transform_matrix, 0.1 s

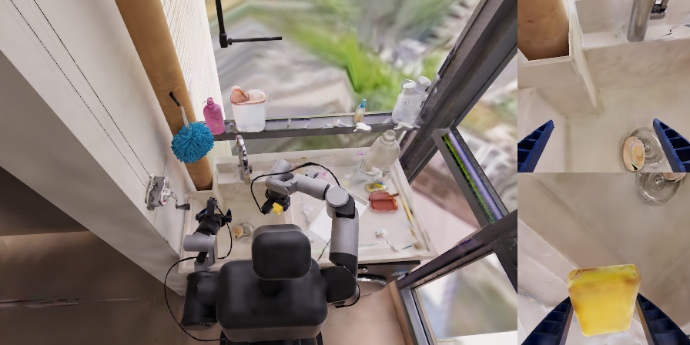R 446 -76 88, 2 -3 -100, 67 74 -1, 61. L 434 225 95, 80 -12 -59, -13 -99 2, 102. Camera -173 19 1293, 56 0 -83, -5 -100 -3
right matrix: -0.738 0.675 0.018 0.446 0.674 0.738 -0.031 -0.076 -0.034 -0.011 -0.999 0.088; gripper: 0.061
left matrix: 0.583 -0.132 0.802 0.434 -0.063 -0.991 -0.117 0.225 0.810 0.018 -0.586 0.095; gripper: 0.102

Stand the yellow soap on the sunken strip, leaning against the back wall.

right matrix: -0.547 0.837 -0.018 0.462 0.837 0.547 0.027 -0.088 0.032 -0.001 -0.999 0.093; gripper: 0.020
